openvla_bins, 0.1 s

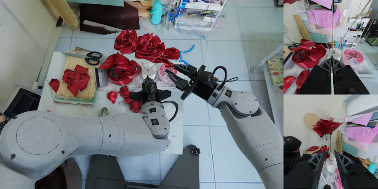R 99 -93 643, -82 -52 24, 57 -75 33, 28. L 22 -67 714, -7 -70 71, 100 -7 4, 0. Camera 734, 1 -32 -95

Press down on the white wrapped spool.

121 125 129 128 128 128 87 128 125 132 128 128 128 0
